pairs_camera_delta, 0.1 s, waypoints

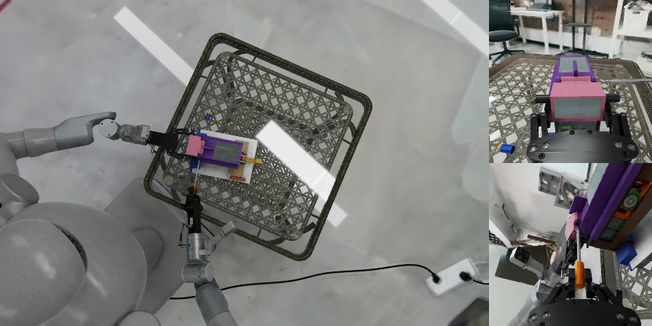R -165 89 1349, -8 -98 19, 31 16 94, 12. L -181 -58 1379, 98 19 2, -19 98 -9, 64. Camera 1491, 0 -10 -99

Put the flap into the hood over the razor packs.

R: position x=+1 y=-5 z=+0 rotation rx=+0.1 ry=+0.4 rz=+0.1 grip=-12 | L: position x=+0 y=+0 z=+0 rotation rx=-0.1 ry=-0.7 rz=+0.1 grip=-41
